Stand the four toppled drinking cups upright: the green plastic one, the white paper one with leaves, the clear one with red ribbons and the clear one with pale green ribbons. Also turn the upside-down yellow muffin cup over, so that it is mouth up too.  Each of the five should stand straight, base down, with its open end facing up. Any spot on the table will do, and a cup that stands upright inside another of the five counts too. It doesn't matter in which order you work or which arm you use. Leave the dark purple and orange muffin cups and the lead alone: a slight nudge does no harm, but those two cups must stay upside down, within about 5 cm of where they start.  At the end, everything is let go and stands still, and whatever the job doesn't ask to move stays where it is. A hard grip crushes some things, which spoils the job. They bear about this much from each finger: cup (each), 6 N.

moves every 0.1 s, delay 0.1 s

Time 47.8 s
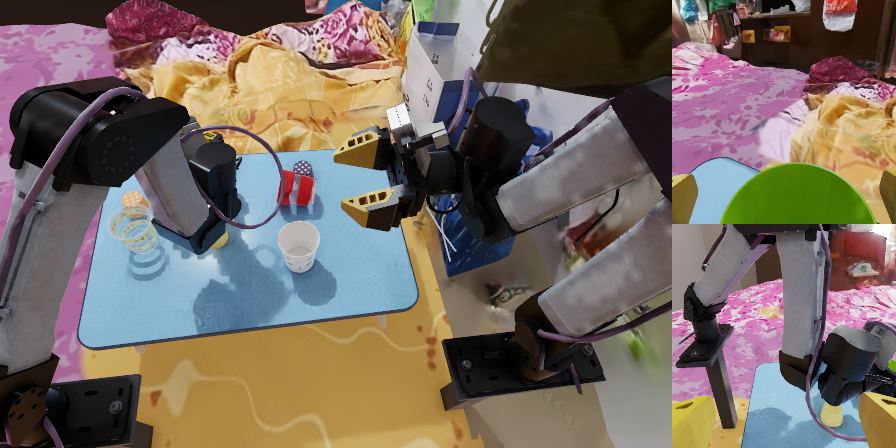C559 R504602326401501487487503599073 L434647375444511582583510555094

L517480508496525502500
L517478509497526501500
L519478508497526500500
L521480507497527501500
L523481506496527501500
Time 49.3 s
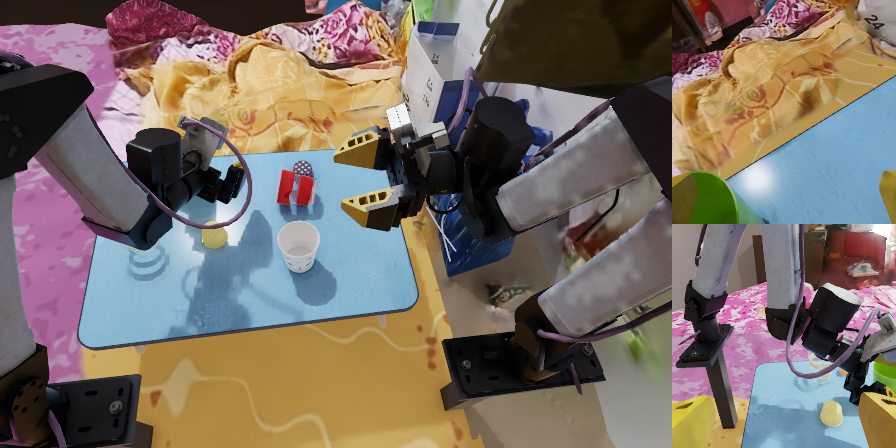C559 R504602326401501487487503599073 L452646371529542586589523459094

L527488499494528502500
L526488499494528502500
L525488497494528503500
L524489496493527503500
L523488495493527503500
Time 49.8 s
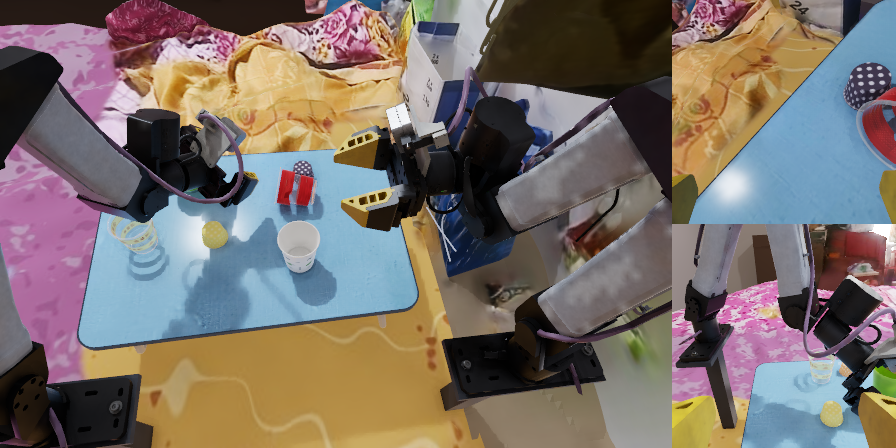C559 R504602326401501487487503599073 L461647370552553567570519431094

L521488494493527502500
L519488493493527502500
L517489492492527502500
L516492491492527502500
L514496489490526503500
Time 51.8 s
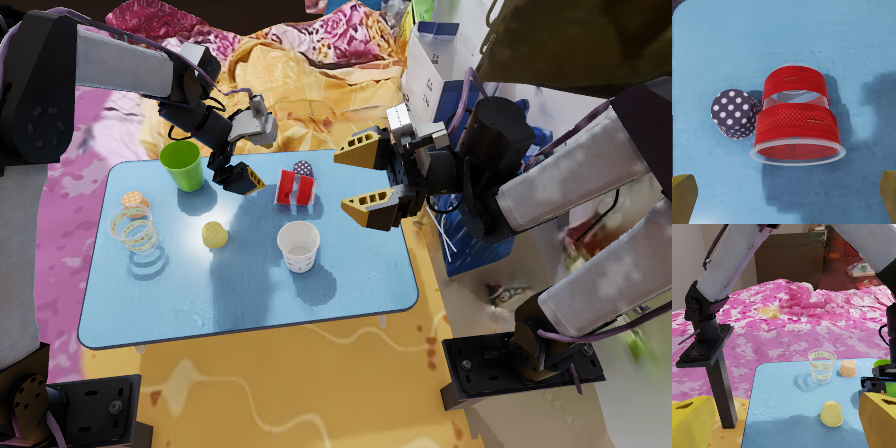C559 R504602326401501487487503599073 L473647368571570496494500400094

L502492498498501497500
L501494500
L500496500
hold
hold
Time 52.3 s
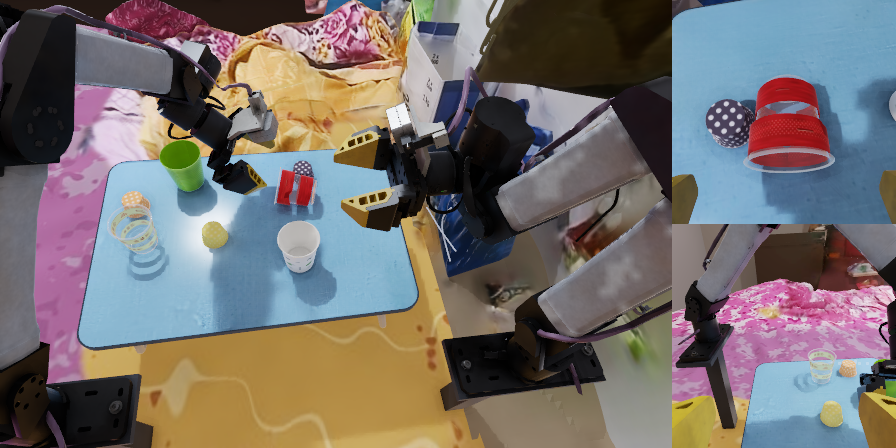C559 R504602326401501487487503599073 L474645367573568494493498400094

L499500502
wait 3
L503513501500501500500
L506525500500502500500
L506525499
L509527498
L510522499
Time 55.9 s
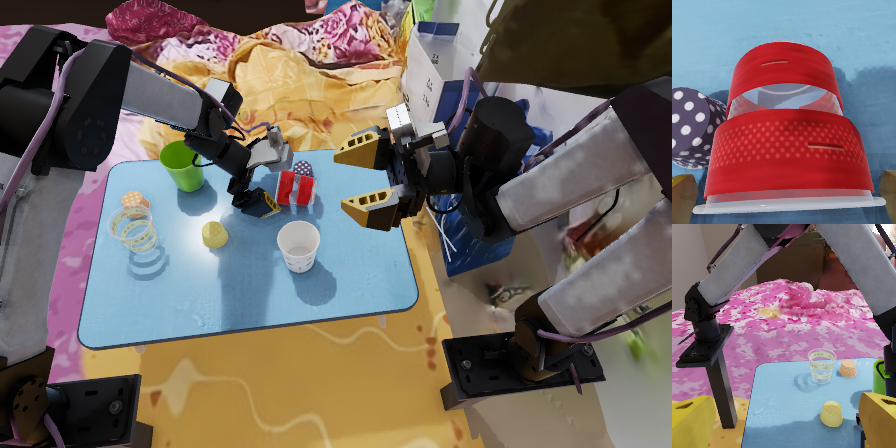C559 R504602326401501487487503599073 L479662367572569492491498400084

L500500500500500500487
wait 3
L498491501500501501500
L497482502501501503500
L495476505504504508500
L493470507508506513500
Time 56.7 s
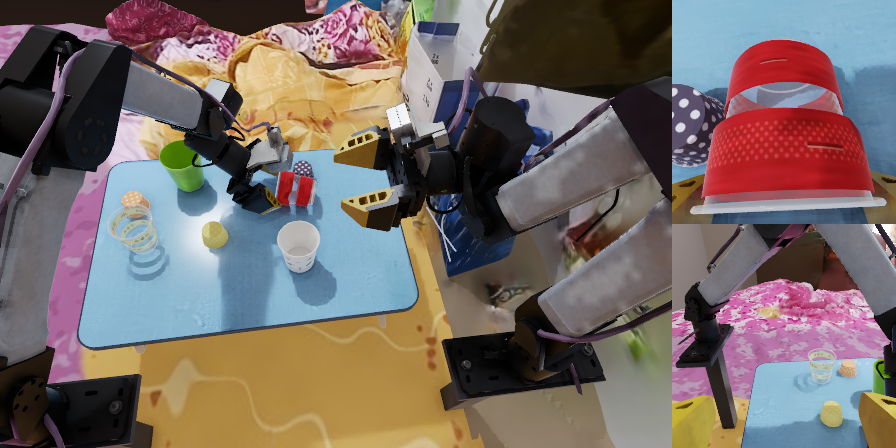C559 R504602326401501487487503599073 L478662366570570491491495400072

L490466511512509517500
L490462511514511519500
L490461511514512520500
L488463510514511520500
L487467508512510518500
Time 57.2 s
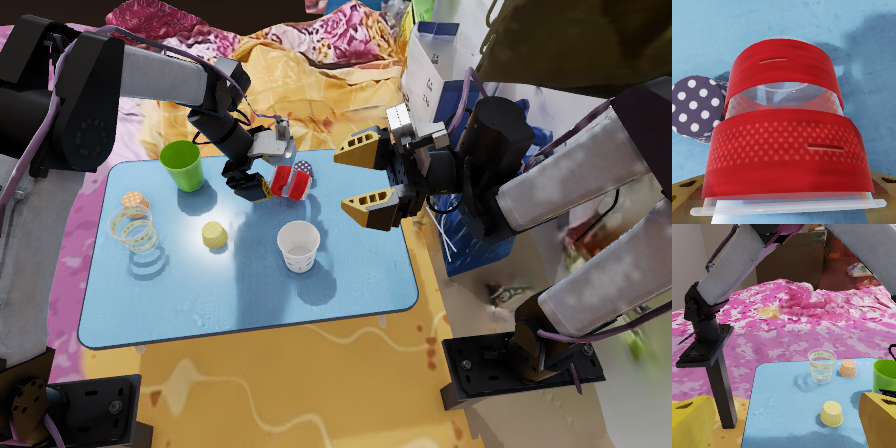C559 R504602326401501487487503599073 L475656370552585492481503402072

L487471507510509515500
L491474507508506510500
L495475506507504506500
L498477504506503503500
L501477505506503501500
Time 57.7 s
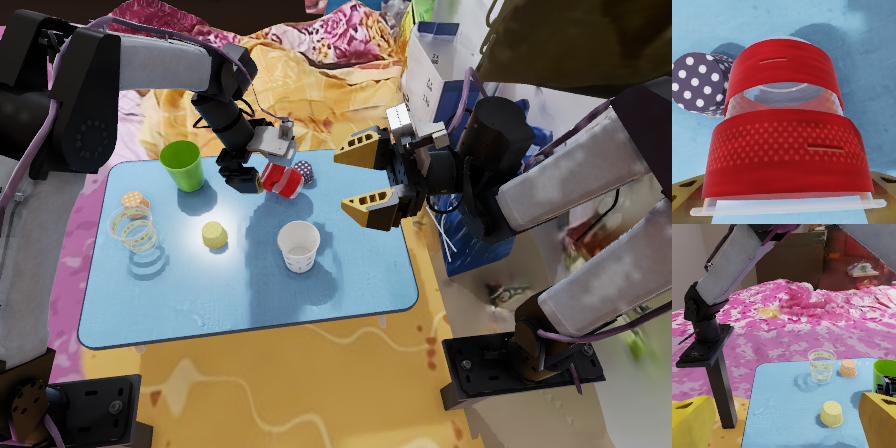C559 R504602326401501487487503599073 L471654370540592493475503403072

L502476505506503500500
L503475505505502499500
L503477505505502499500
L503484505504501499500
L502493503
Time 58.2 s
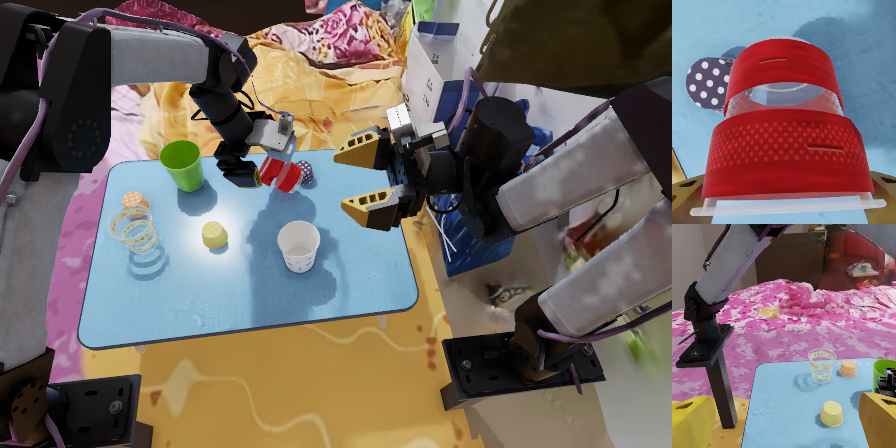C559 R504602326401501487487503599073 L472648372540592497473508404072

hold
L499504499
L499504500
L500504500
L500503500
L500503500
L500503500
L500503500
L500503500
L500503500
L500503500
L500503499
L500503500
L500503499
L500503500
L500503499
L496500501502502505500
L492497503504505510500
L488494506507507516500
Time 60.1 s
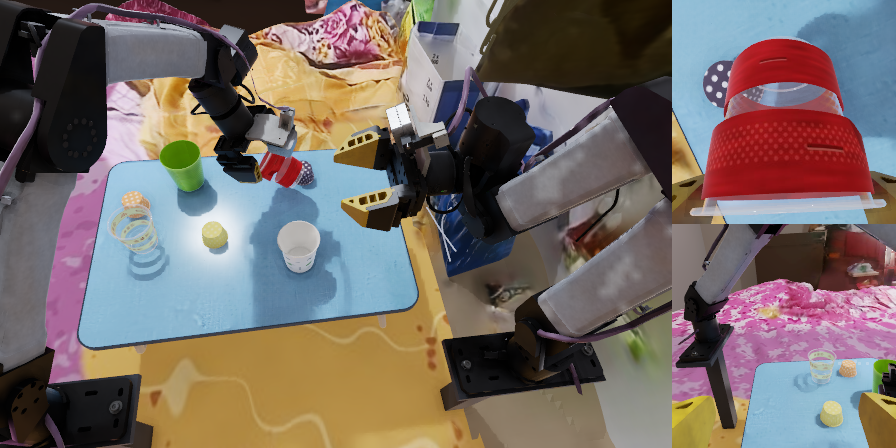C559 R504602326401501487487503599073 L471646373537593499472510405072

L485493506508510521500
L481495504508510524500
L478497504508511526500
L476499503508511527500
L475500504509511527500
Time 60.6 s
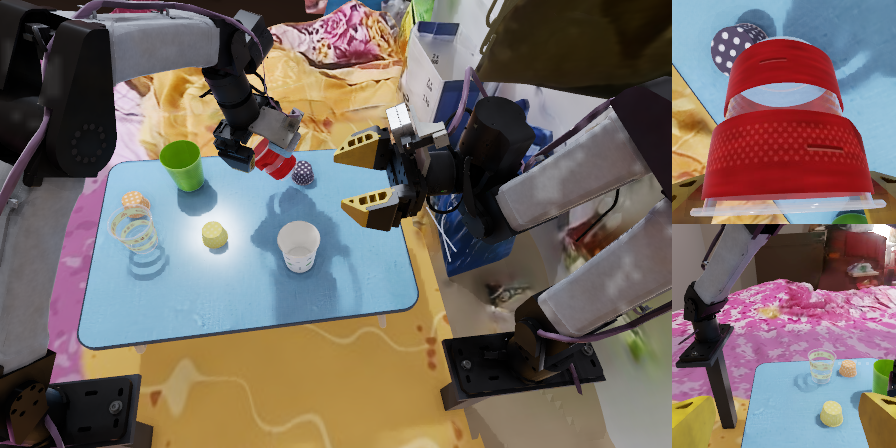C559 R504602326401501487487503599073 L468642377513599508458513410072

L476501504509511528500
L478500505510510528500
L479501505510510528500
L480503505510510528500
L481506504510511528500
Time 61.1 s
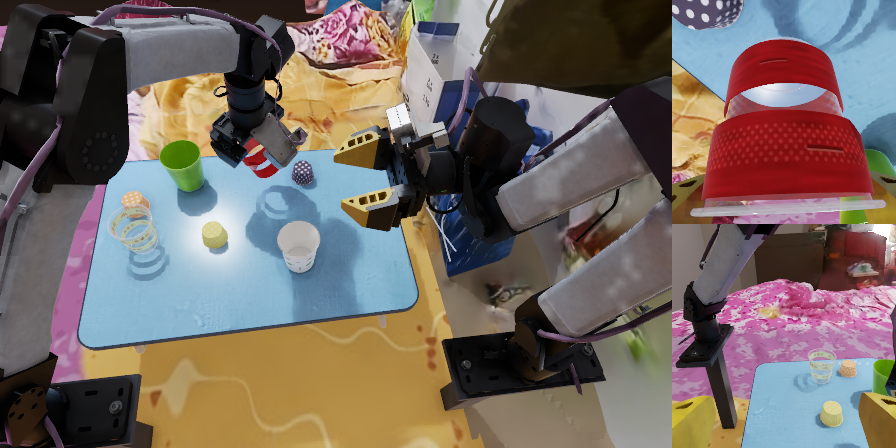C559 R504602326401501487487503599073 L464640379486597521443509418072

L482508503510511528500
L485510503510510526500
L488511504510509525500
L489513505508506518500
L490513504505503512500
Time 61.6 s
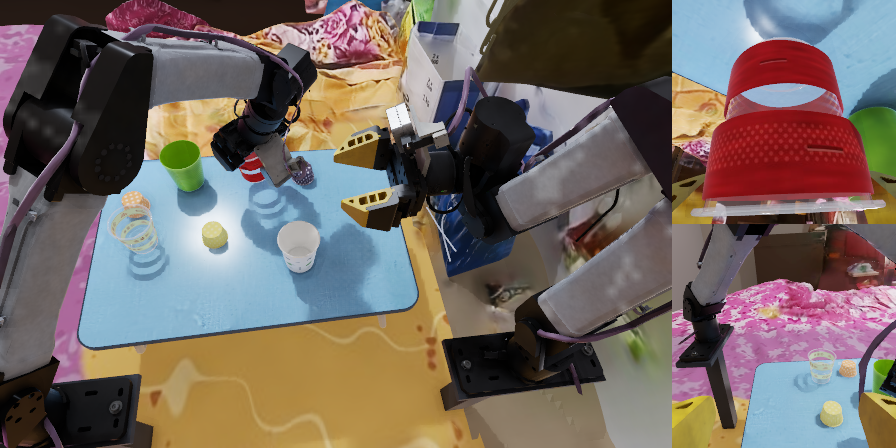C559 R504602326401501487487503599073 L463643379464587534432501427072

L490512503503501508500
L492510502502501506500
L492511500501500505500
L492513498501500504500
L492513497500500504500
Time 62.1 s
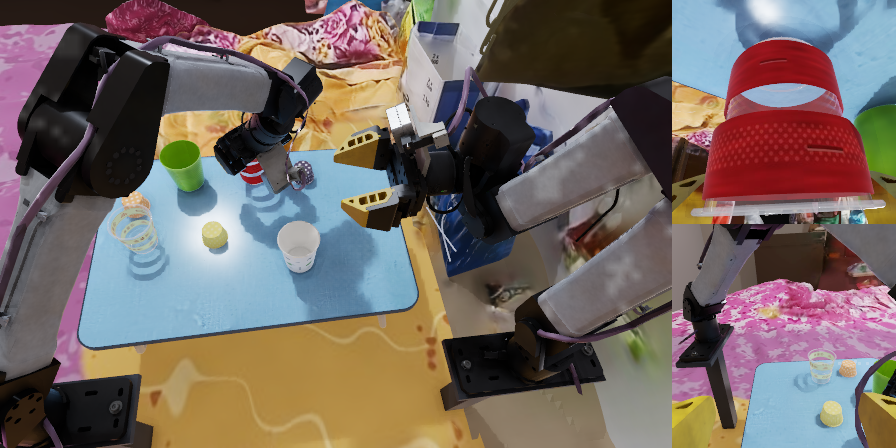C559 R504602326401501487487503599073 L463646380461584538431500428072

L492510497500500504500
L492507498500500504500
L492505498500500504500
L492505497499500504500
L492505497499500504500
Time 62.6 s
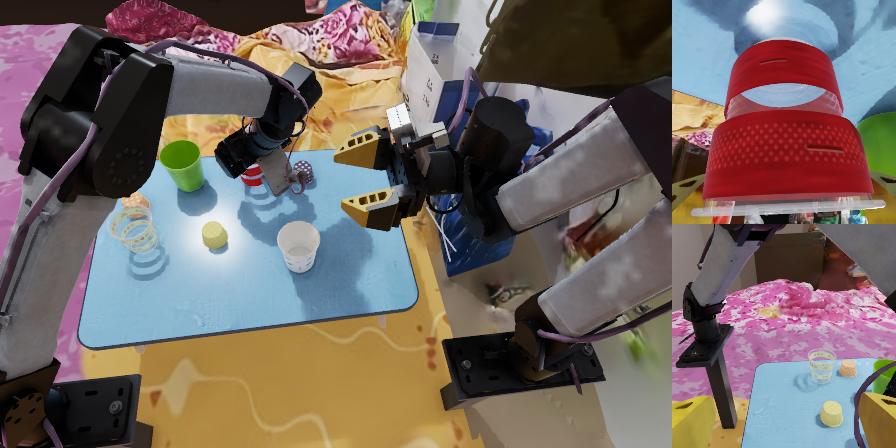C559 R504602326401501487487503599073 L463647380461584538431501428072

L492505497499500504500
L493505497499500504500
L495503498
L497501499
hold
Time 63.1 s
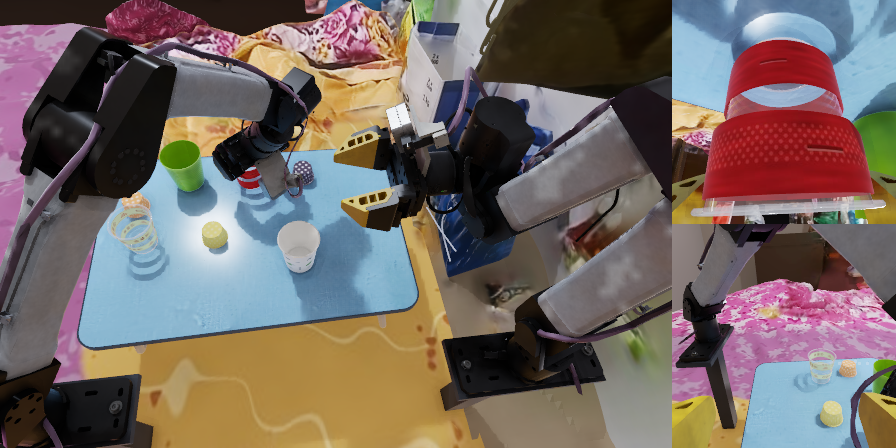C559 R504602326401501487487503599073 L461648380459583538430498428072

hold
hold
hold
L500500499500500499523
L501500499500500499523
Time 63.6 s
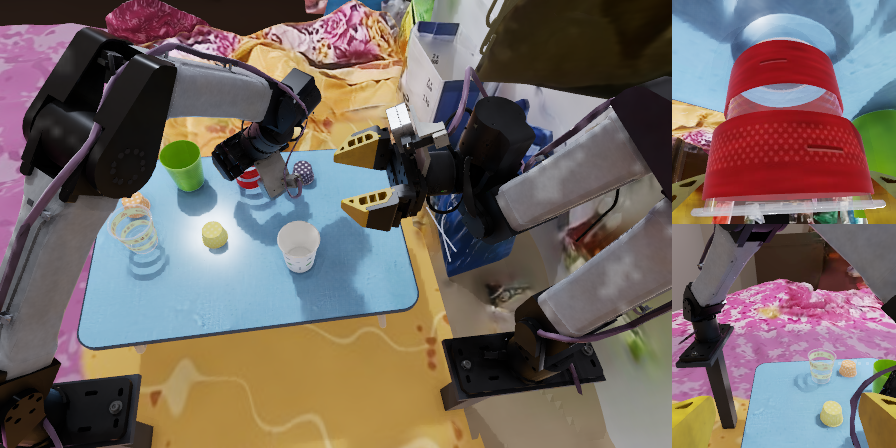C559 R504602326401501487487503599073 L461649379458583537430497428081

L501499500500500499513
L503497502
L502497503
L503497503
L503481503
L503466502
L502454500500499498500
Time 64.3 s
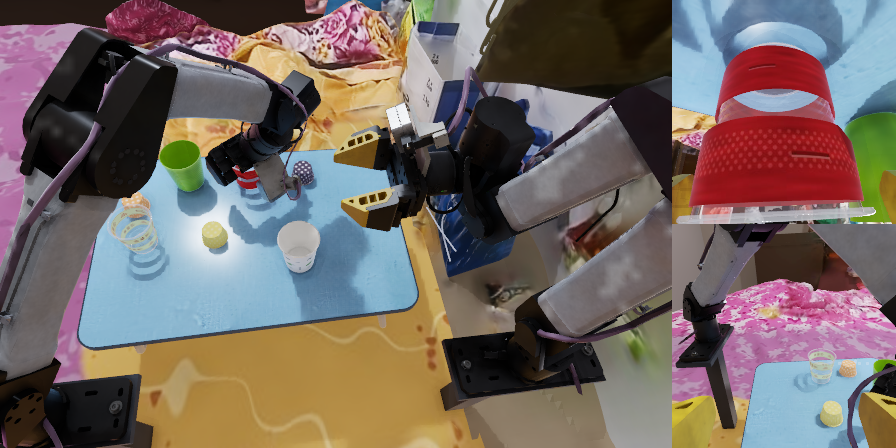C559 R504602327401501487487503599073 L461648379457583537430496428094

L501445498500498496500
L498449490497495492482
L496456482495492488482
L491473469492489484490
L488487459490487482500
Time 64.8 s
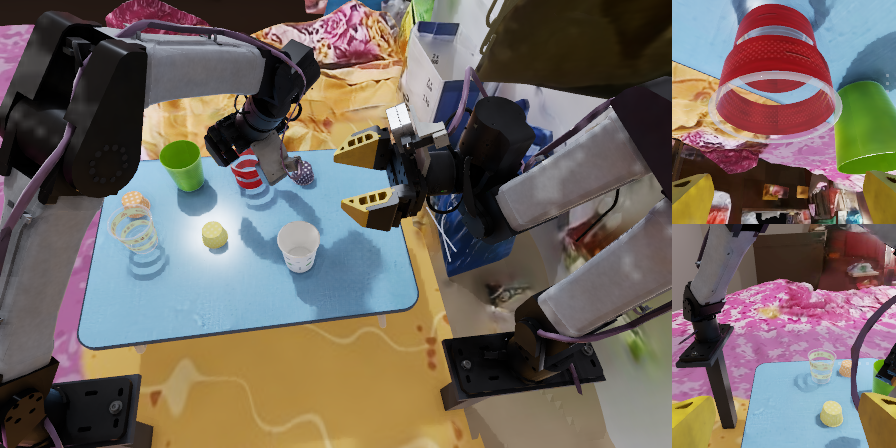C559 R504602327401501487487503599073 L461636376463588531433498426077

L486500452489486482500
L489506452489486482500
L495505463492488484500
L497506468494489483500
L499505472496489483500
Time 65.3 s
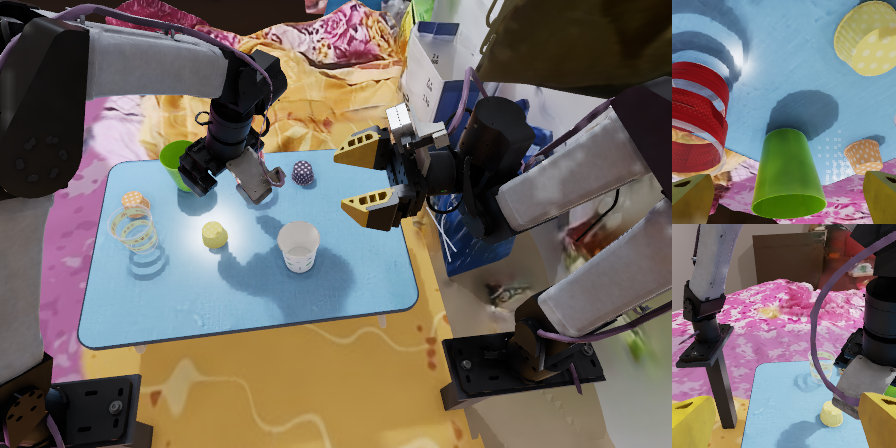C559 R504602327401501487487503599073 L454640359474596512444495417077

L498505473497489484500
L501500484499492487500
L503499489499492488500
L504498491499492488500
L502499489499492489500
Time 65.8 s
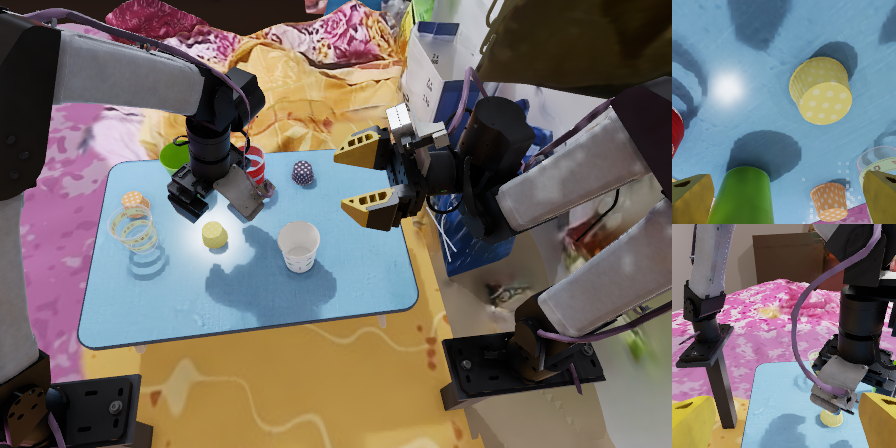C559 R504602327401501487487503599073 L451645350485599504451496413077

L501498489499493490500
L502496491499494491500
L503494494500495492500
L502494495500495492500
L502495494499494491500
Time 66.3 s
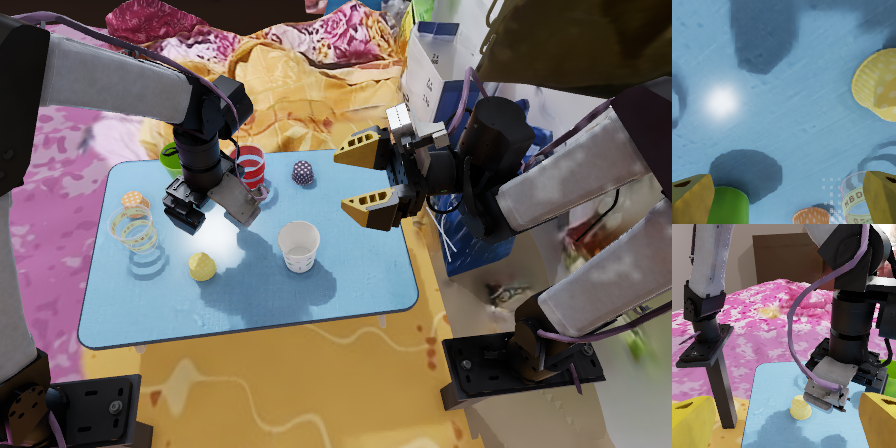C559 R504602327401501487487503599073 L450648346492600499455496411077

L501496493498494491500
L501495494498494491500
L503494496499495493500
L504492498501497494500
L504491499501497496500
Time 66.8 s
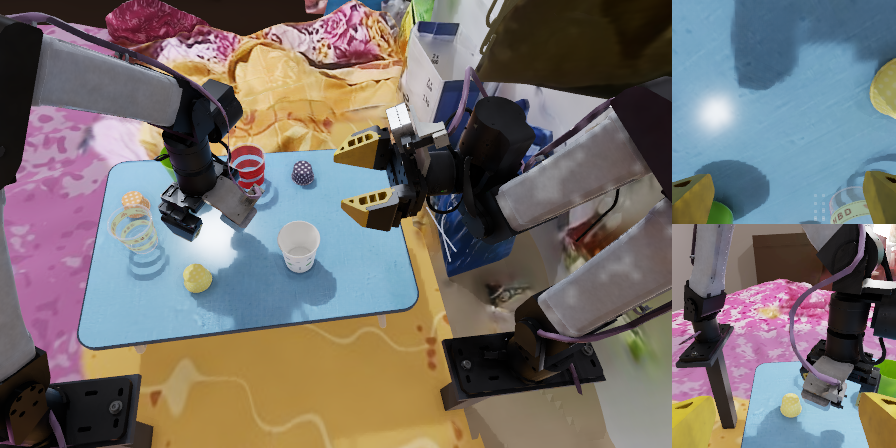C559 R504602327401501487487503599073 L450649344497600496459495409077

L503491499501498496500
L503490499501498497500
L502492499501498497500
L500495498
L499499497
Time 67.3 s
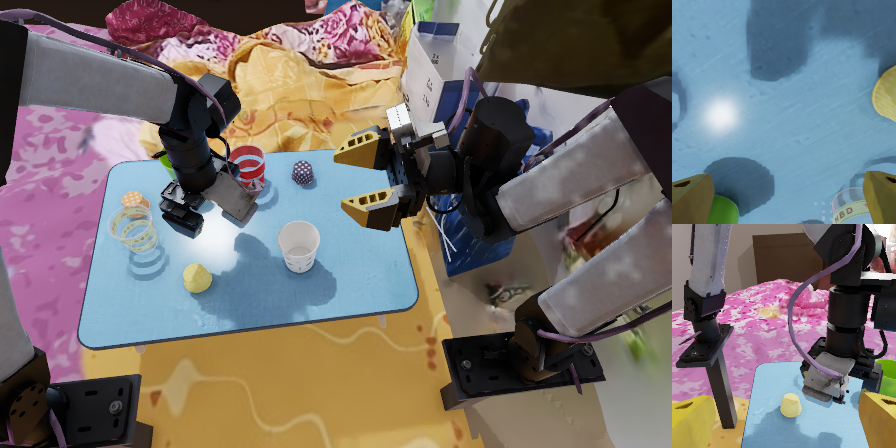C559 R504602327401501487487503599073 L451647344501600498460499408077

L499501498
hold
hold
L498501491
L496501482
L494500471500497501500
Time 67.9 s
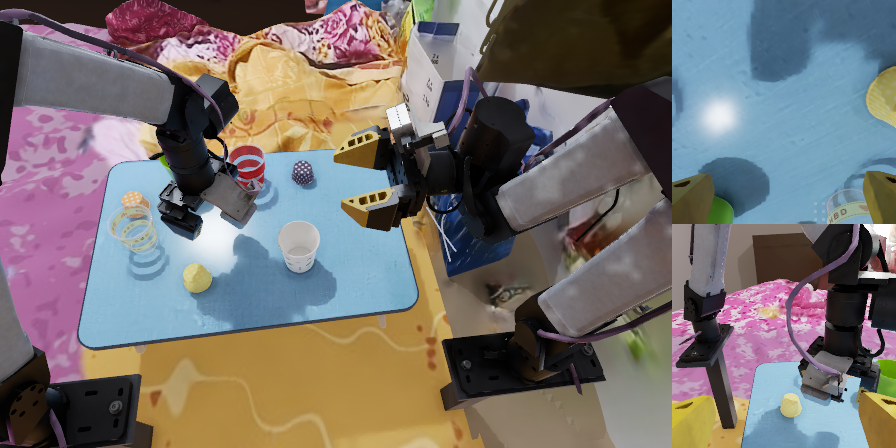C559 R504602327401501487487503599073 L449648341501600496461496408077

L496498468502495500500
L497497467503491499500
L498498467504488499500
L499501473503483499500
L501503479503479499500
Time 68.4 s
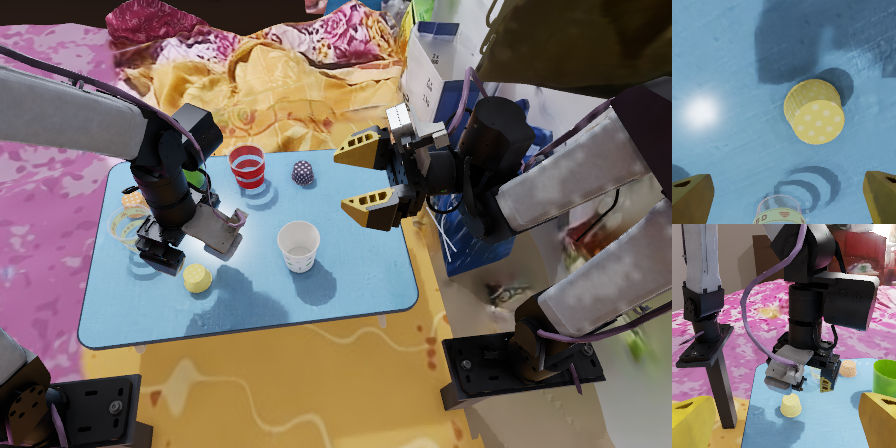C559 R504602327401501487487503599073 L445647324500600495472495404077

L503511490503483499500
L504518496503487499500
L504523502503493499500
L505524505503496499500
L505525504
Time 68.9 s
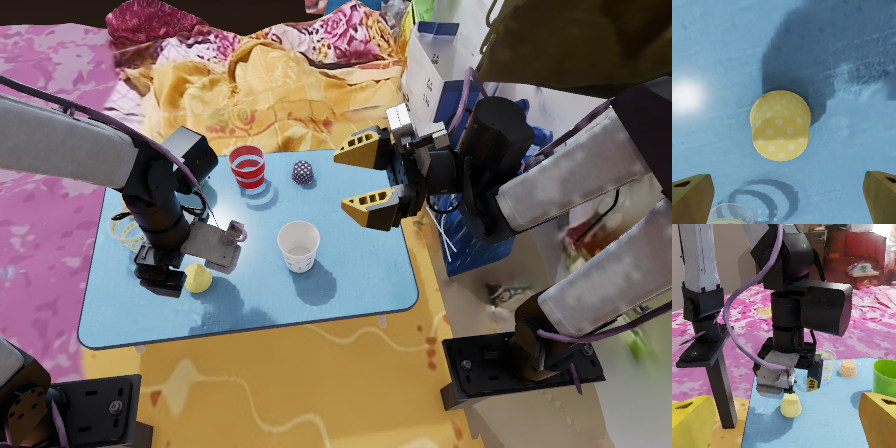C559 R504602327401501487487503599073 L445652320501600497488497401077

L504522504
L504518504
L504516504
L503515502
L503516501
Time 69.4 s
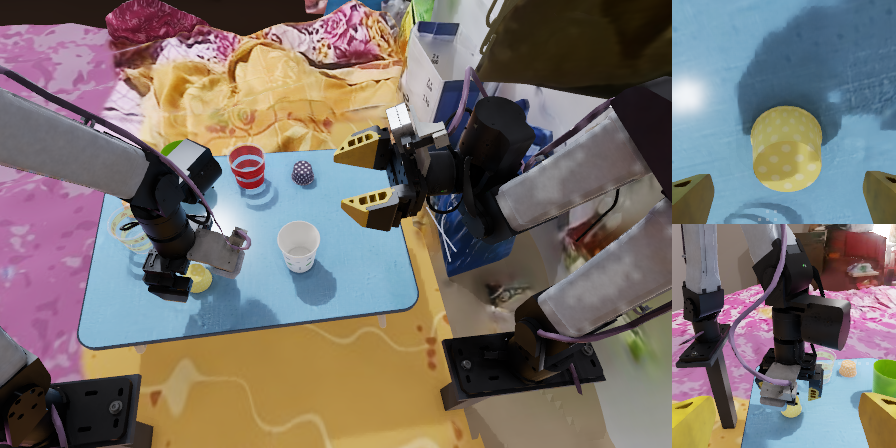C559 R504602327401501487487503599073 L445657321502600498489498401077

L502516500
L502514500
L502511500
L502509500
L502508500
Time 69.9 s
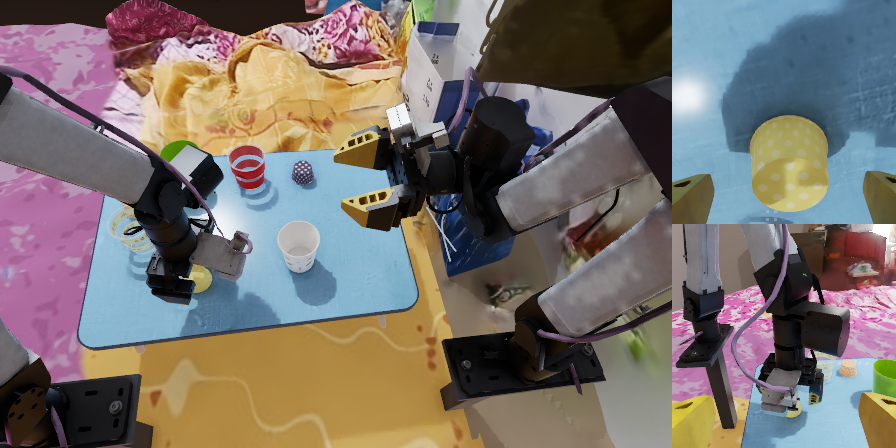C559 R504602327401501487487503599073 L445659321502600499489499401077

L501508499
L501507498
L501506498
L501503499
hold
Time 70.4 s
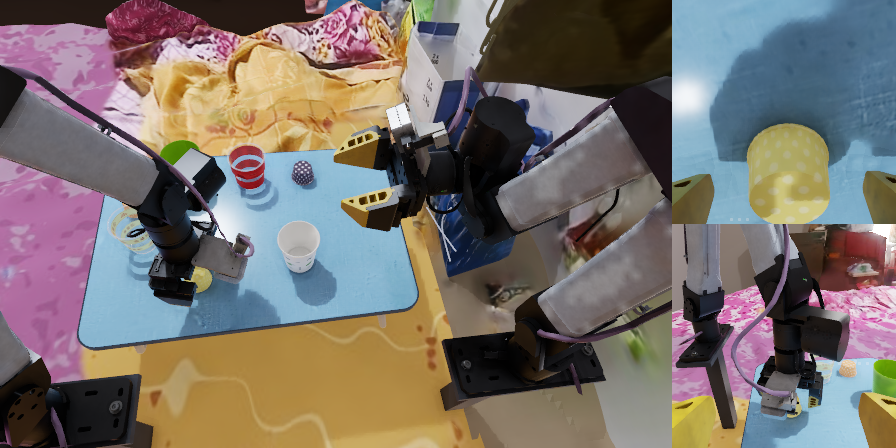C559 R504602327401501487487503599073 L446661321502600498488498401077

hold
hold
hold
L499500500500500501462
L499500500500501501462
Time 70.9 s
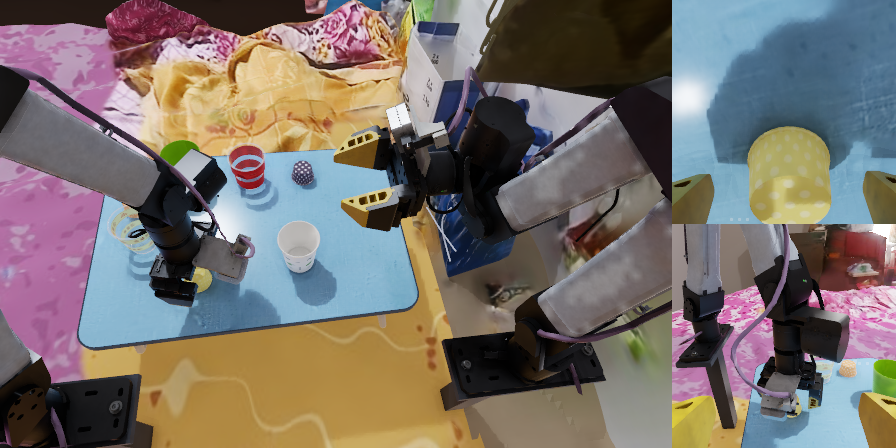C559 R504602327401501487487503599073 L446661321502600498488498401059

L499500500500500501480
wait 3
L500489501
L501479501
L503467503501501499500
L508457508503502497500
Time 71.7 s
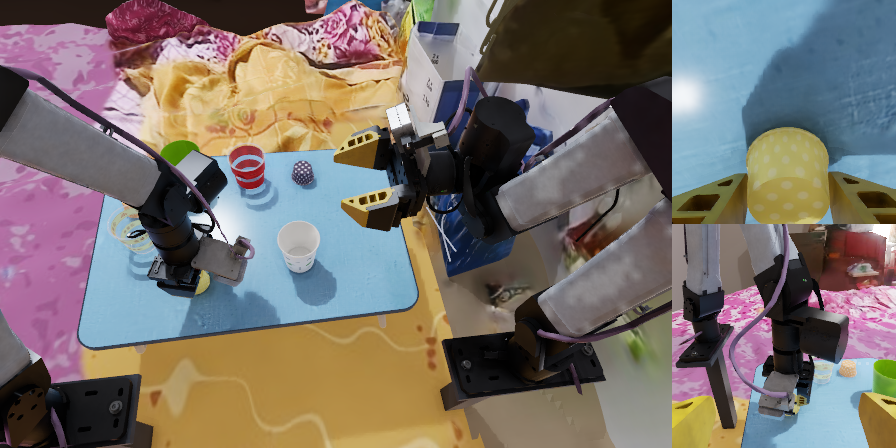C559 R504602327401501487487503599073 L445659319500600496488496401040

L511454511508505492500
L513457509511509489500
L511465504511511488500
L511473502510512488500
L508484500506509491500
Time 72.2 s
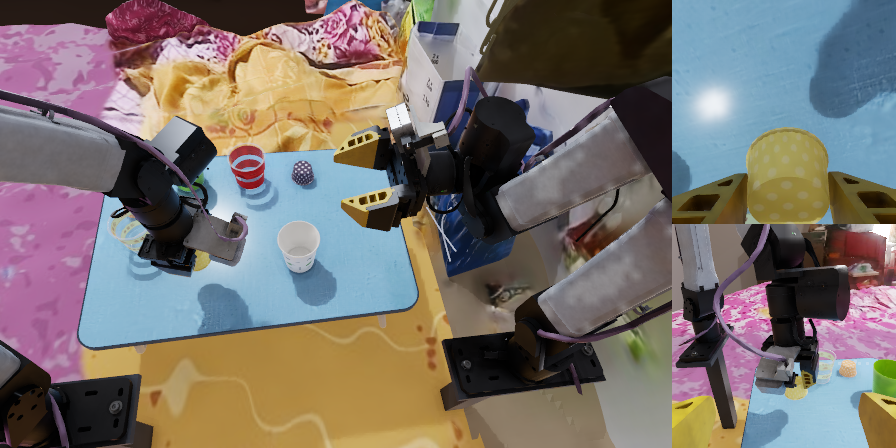C559 R504602327401501487487503599073 L448645323510599508481510402040

L508490502504506493500
L507493503503504495500
L506493504503503495500
L505493504503502495500
L505493504503502496500
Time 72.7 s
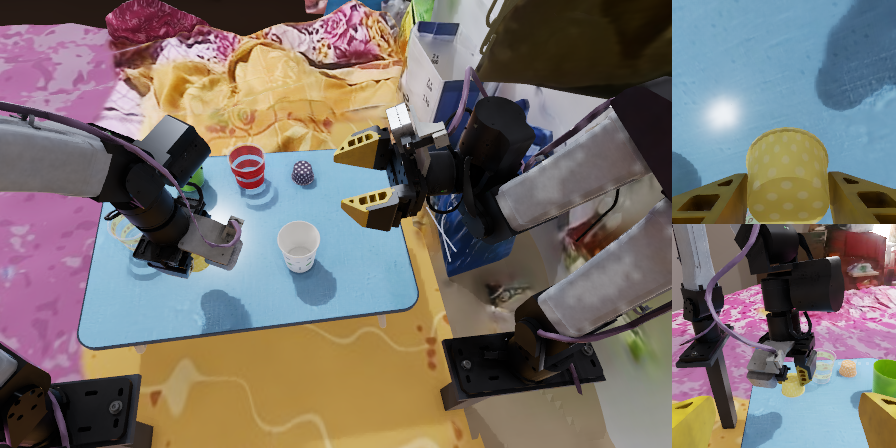C559 R504602327401501487487503599073 L449644322512599508477511403040

L504494503502502496500
L503496503502501497500
L502498502
hold
hold
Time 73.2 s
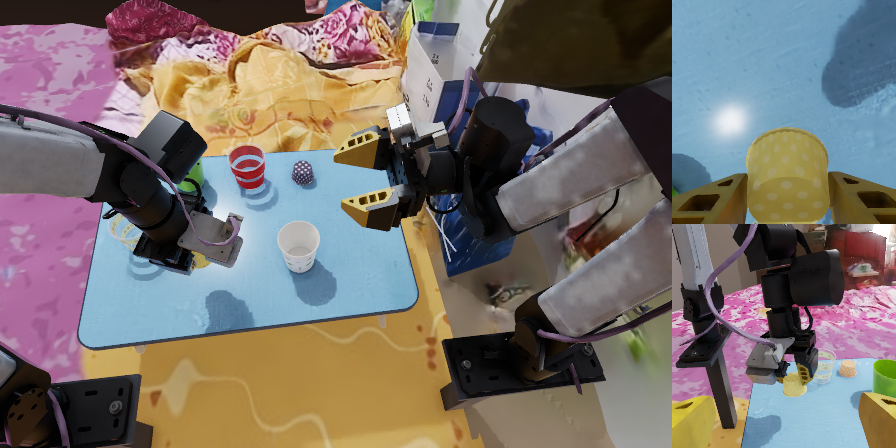C559 R504602327401501487487503599073 L450643323516598510476514404040

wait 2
R495502504 L502494501503503497500
R490504507 L505487503507506493500
R480508515 L510480506511510489500
R472509520 L514476508514512486500
R469509523 L517475509515514485500
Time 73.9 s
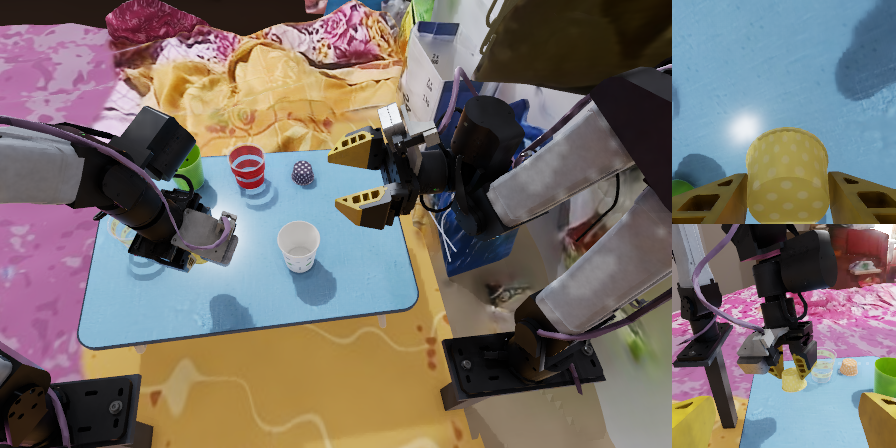C559 R500605329401501485486505599073 L452638324526595518472525408040

R471507523502502501500 L518475509516515484500
R476505520502502501500 L520475511516516484500
R480505516 L521475511516516484500
R488503510 L522475512517516483500
R493502506 L522474511517516483500
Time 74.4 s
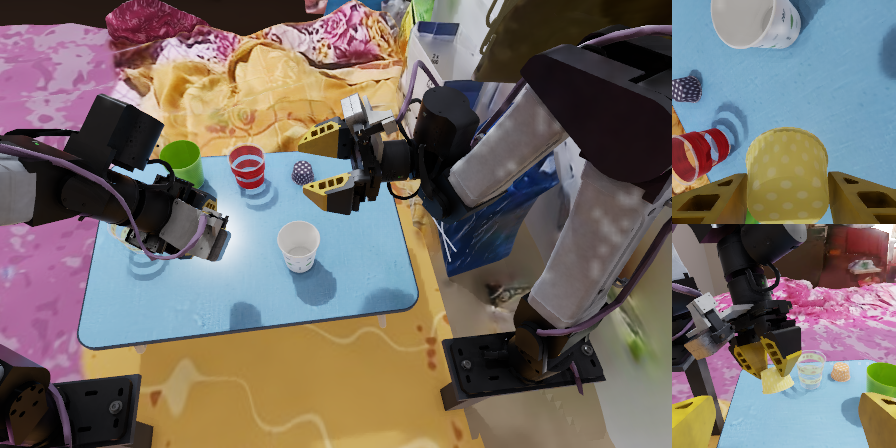C559 R491608336401501486486504599073 L457630327547583529464548420040

R496501503 L523473511518516482500
R496500503 L524472512518516482500
R496500502 L524472512519517482500
R496501502 L524472511519517482500
R497501502 L523473511519517482500
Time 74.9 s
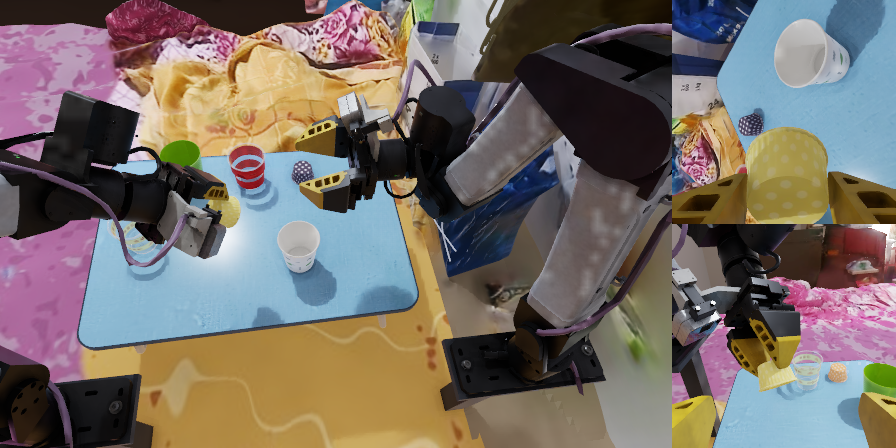C559 R491608336401501487487503599073 L463622331568566533463569438040

R498501501 L523474510519516481500
L522476510519516482500
L521478509518516482500
L520477509519516482500
L519477508519516482500
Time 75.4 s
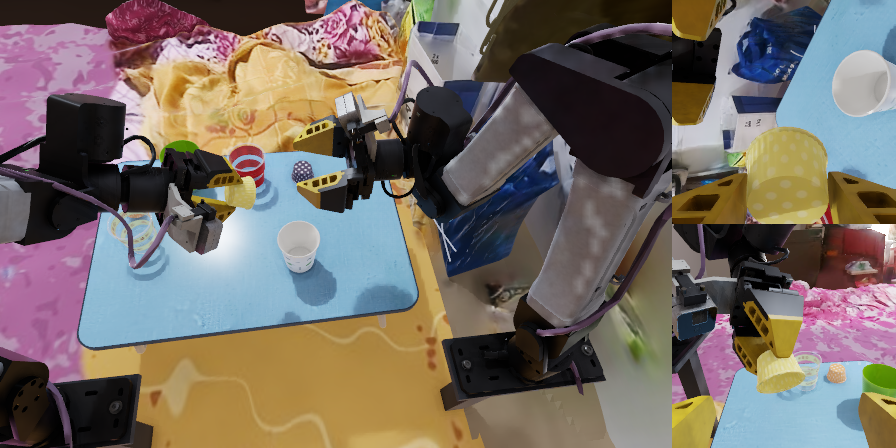C559 R490608337401501487487503599073 L470616334585543530470586459040

L518479506519515483500
L517479505519515483500
L514481505518514484500
L512482504516513484500
L508484503512509488500
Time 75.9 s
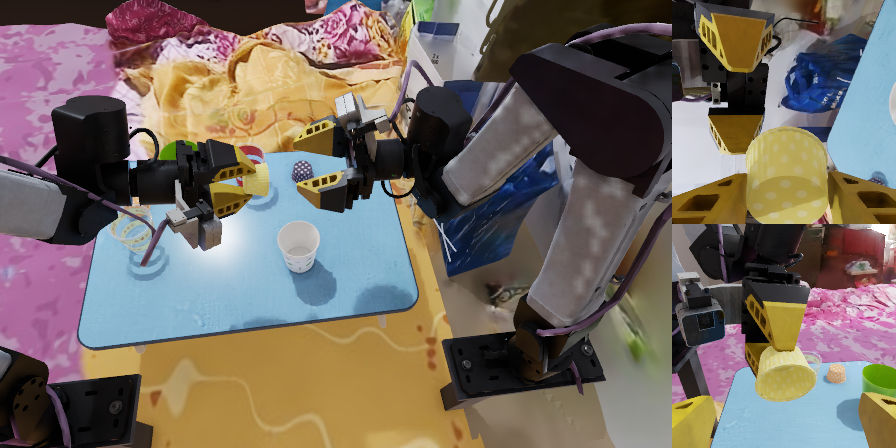C559 R490608337401501487487503599073 L476612337595522521482597481040

L508485501511508489500
L507486501510508489500
L507491502509508490500
L506493502508507491500
L506490503508505492500
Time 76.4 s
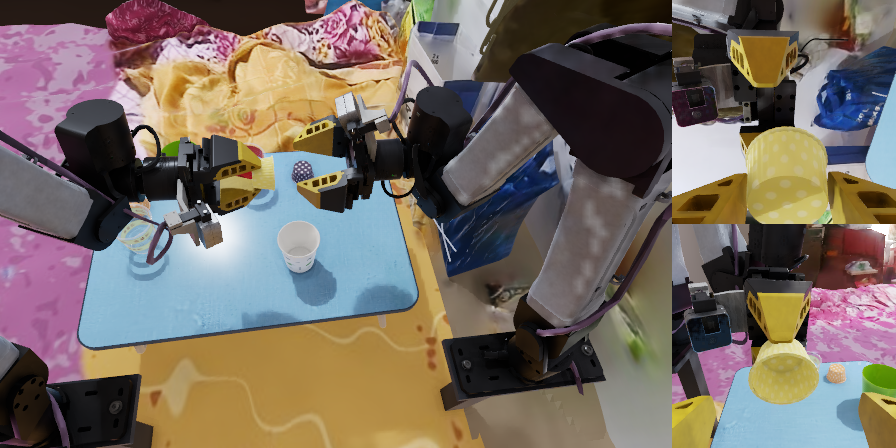C559 R490608337401501487487503599073 L478610337599509513492599492040

L507489504507504493500
L506490505505502495500
L505493505503501497500
L503495505
L503498505
